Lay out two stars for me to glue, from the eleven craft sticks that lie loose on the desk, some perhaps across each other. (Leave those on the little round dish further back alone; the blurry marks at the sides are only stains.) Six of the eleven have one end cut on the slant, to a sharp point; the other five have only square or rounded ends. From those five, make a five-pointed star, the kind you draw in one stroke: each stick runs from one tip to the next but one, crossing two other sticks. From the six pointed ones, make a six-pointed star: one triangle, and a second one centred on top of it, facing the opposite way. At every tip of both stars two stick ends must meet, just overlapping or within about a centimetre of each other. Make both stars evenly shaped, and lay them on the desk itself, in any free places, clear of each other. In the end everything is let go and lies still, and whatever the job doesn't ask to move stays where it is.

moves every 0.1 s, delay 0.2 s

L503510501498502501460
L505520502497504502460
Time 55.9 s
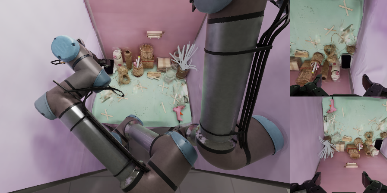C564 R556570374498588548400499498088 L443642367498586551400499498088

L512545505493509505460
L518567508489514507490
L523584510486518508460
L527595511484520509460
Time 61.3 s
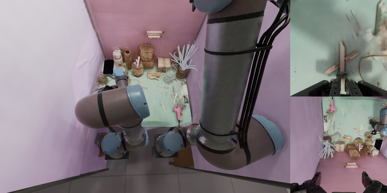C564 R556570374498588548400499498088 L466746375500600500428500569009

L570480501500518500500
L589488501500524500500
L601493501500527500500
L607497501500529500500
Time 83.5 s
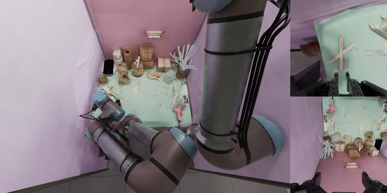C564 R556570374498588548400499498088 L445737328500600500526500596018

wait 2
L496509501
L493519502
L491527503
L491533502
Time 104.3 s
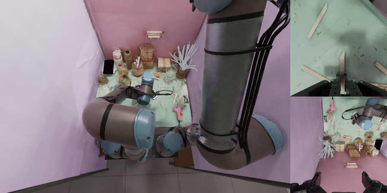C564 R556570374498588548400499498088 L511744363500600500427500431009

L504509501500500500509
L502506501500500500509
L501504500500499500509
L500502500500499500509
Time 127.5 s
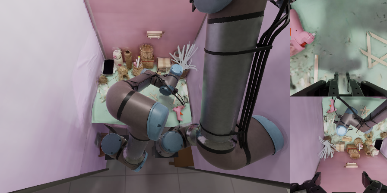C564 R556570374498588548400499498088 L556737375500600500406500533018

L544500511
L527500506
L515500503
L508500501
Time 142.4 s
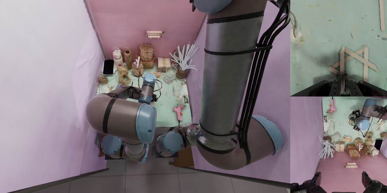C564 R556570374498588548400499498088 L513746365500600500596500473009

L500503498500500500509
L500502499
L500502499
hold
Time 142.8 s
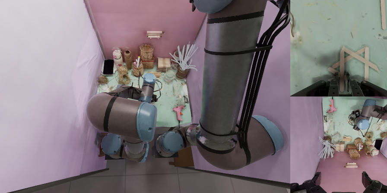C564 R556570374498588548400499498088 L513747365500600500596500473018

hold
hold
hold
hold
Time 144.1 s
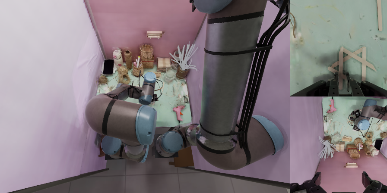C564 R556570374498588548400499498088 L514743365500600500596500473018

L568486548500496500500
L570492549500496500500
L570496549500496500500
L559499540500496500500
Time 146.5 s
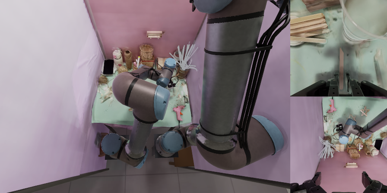C564 R556570374498588548400499498088 L547746394500600500598500479018

L500505502
L499503501
L499501501
L499501501500500500491
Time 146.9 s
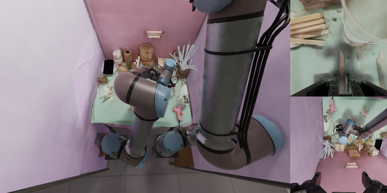C564 R556570374498588548400499498088 L547748395500600500598500479018

L499501501500500500491
L499501501500500500491
hold
L500494500
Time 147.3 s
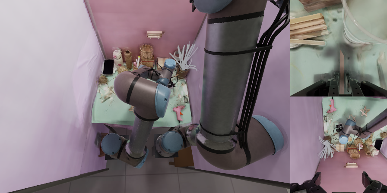C564 R556570374498588548400499498088 L547749396500600500598500479014

L500489500
L500481500
L501474500
L501477501
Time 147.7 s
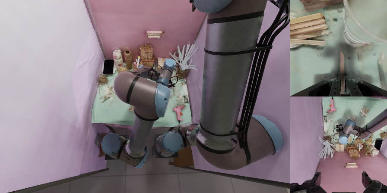C564 R556570374498588548400499498088 L547748395500600499598500479009

L501482501
L501488500
L501492500
L501495500
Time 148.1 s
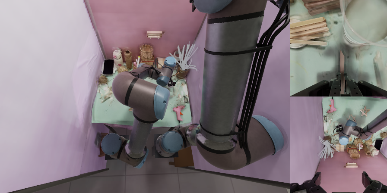C564 R556570374498588548400499498088 L547744396500600499598500479009

L501496500
L501497501
L501498500
hold
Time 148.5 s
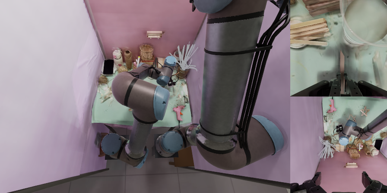C564 R556570374498588548400499498088 L547743396500600500598500479009

hold
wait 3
L495497493500492500500
L491492485500484500500
L479493466500464500500
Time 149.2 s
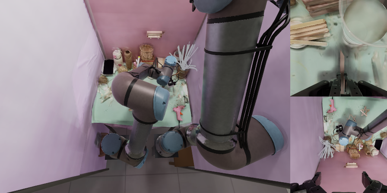C564 R556570374498588548400499498088 L547742396500600500598500479009

L468494449500446500500
L459496436500431500500
L454498427500422500500
L453499425500417500500
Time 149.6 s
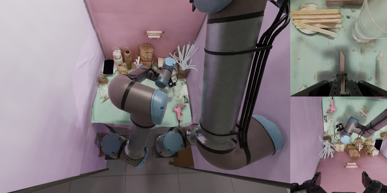C564 R556570374498588548400499498088 L543740389500600500600500504009

L454500425500415500500
L461501438500413500500
L469501450500413500500
L479502467500415500500
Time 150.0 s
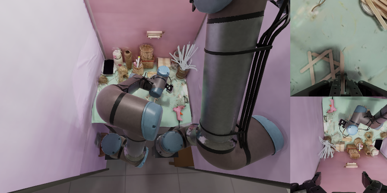C564 R556570374498588548400499498088 L532740371500600500575500566009

L487503481500418500500
L493509490500432500500
L496515495500446500500
L498518498500465500500
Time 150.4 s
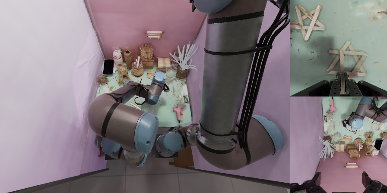C564 R556570374498588548400499498088 L527740362500600500514500599009

L498521499500479500500
L499518499500489500500
L499515500500495500500
L499510500500497500509
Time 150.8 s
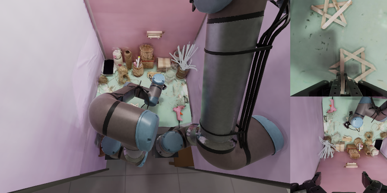C564 R556570374498588548400499498088 L526743361500600500479500598009

L499507500499499500509
L499505500499499500509
L499504499499500500509
L499503500
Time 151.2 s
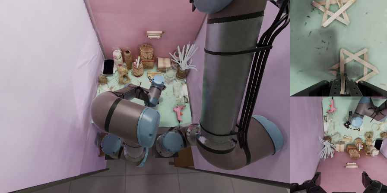C564 R556570374498588548400499498088 L526746361500600500476500597013

L499502500
hold
hold
hold
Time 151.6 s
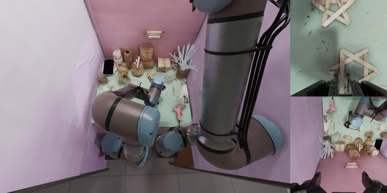C564 R556570374498588548400499498088 L526747361500600500476500597018

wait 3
L500493500
L500487500
L500468500
L501451500
L500431500501500500540
L500416500501500500540
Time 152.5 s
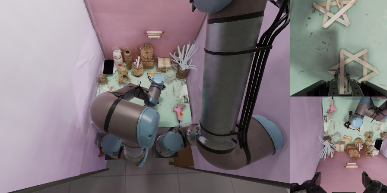C564 R556570374498588548400499498088 L526744361500600499476501597018

L500407500501500500540
L500402499500500500540
L500404499500500501540
L500407499500500501540
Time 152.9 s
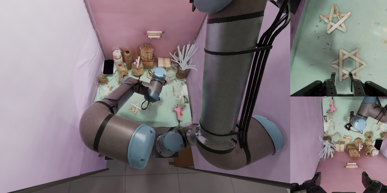C564 R556570374498588548400499498088 L526726361500600500476500597038

L500424499500500500530
L500440498501500500530
L500460498501500500520
L500476499501500500506
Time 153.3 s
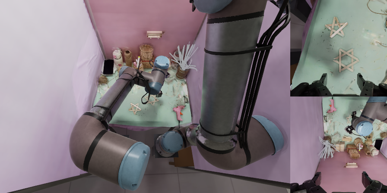C564 R556570374498588548400499498088 L526705361500600499476501597075

L500486499
L500493499
L500496499
L500497500
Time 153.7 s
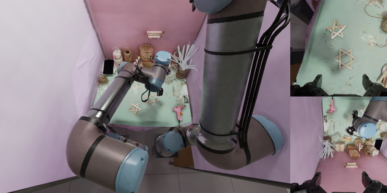C564 R556570374498588548400499498088 L526698361500600500476500597088

L500498500
hold
hold
hold
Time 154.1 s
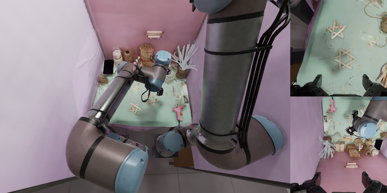C564 R556570374498588548400499498088 L526697361500600500476500597088

hold
hold
hold
hold
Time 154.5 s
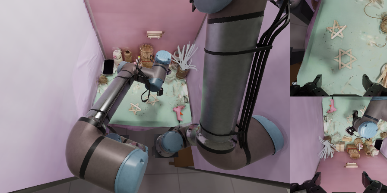C564 R556570374498588548400499498088 L526697361500600500476500597088

hold
hold
hold
hold
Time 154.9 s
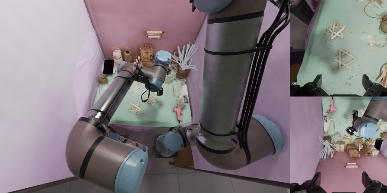C564 R556570374498588548400499498088 L526697361500600500476500597088

hold
hold
hold
hold
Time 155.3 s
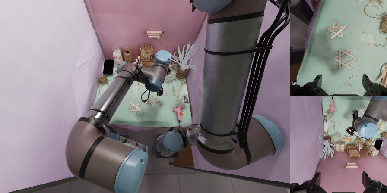C564 R556570374498588548400499498088 L526697361500600501476499597088

done
